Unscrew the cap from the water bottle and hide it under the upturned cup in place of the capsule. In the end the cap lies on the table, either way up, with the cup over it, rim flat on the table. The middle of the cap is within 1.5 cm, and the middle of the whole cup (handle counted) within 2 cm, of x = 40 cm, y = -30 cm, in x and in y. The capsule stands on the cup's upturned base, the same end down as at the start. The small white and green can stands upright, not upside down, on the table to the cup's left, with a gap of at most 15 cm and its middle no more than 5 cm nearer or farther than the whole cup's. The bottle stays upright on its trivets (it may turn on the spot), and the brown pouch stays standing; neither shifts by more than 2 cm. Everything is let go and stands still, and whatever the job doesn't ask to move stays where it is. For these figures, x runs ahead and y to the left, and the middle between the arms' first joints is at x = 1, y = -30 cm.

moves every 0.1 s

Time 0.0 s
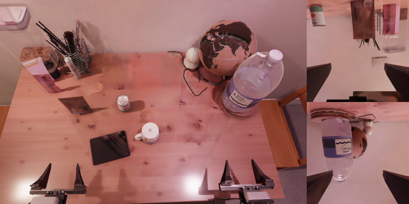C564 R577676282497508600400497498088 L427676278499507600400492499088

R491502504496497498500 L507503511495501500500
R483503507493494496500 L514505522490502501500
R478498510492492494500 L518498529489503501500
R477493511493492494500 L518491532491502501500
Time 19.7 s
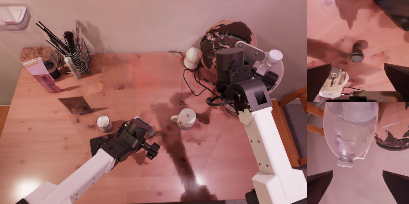C564 R580625346565539565426512566087 L494695306528588540418500558088

R525494508510512498500
R517496505507509499500
R514496504506507499500
R513497503505507499500
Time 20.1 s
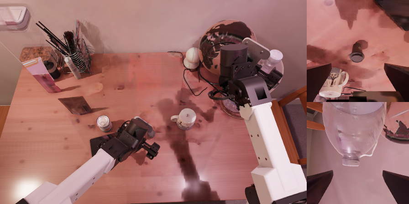C564 R587624349573532560435507575087 L494695306528588540418500558088

R513496503505507499500
R512497502504506499500
R510497501504505499500
R510497501505505499500
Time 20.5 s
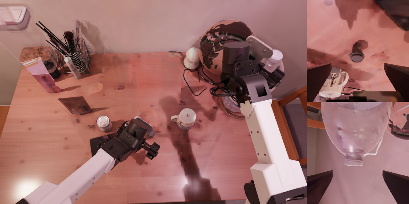C564 R590624350576529557439505579087 L494695306528588540418500558088

R510498502504505499500
R509498501503505500500
R506497499502503500500
R504499498
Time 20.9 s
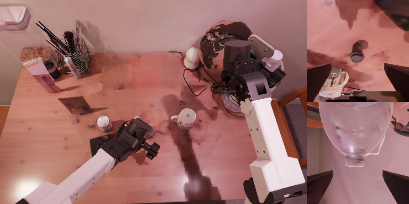C564 R592624351578528556441503581087 L494695306528588540418500558088

R503498498
R503496498
R503496498
R503496498
R503496498
R503497498
R503497498
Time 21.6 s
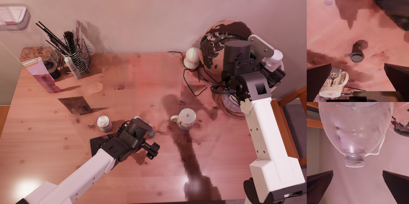C564 R592624351578528556441503581087 L494695306528588540418500558088

R503497498
R503497498
R503498498
R503498498
R503497498
R502497498
R502497498
R502497498
R502497498
R502497498
R502497498
R502497498
R502497498
R501498499
hold
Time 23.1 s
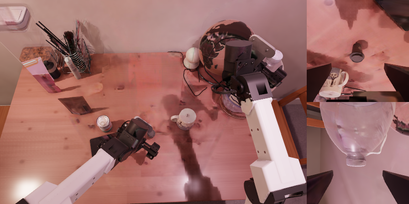C564 R593624351579527555442503581087 L494695306528588540418500558088

hold
hold
R509503505501501500479 L505510506500501500474
R518506511501501500479 L509519512500500500474
R522508514500500500489 L511524515500500500486
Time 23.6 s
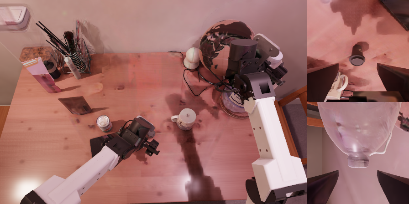C564 R598624353580526554444501583067 L496700308527588539418500558063

R518510515 L511520514
R513511514 L509517513
R507508510 L505510508
R501506506 L504508507
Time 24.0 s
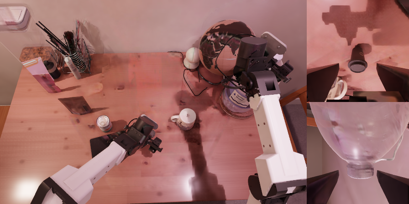C564 R603626356580526554444501583067 L498707312527588539418500558062

R498505504 L504507507
R498505504 L504509507
R498504503 L503507506
R498504503 L502507505
